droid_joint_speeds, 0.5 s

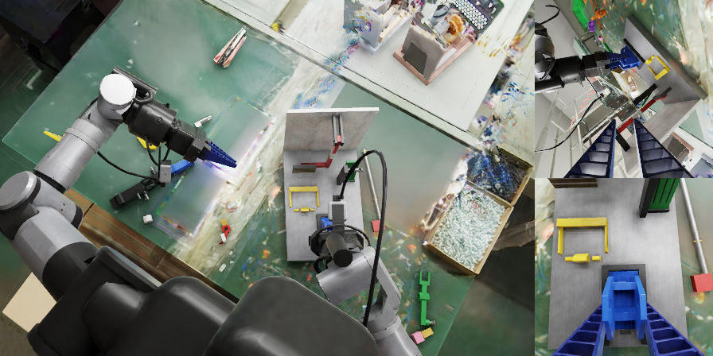R joints -30 -26 47 -113 -19 80 -61, 349 -20 61, 41 27 -87, 56 -83 0, 41. L joints -9 60 -1 -80 128 84 -54, 330 253 215, 11 -90 -43, 44 43 -79, 24. Camera 118 25 1130, 24 15 -96, 53 -85 0

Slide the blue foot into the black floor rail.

[-0.01, 0.01, -0.01, 0.01, -0.01, 0.02, 0.00, 1.00, 0.00, 0.00, 0.00, 0.00, 0.00, 0.00, 0.00, 0.75]
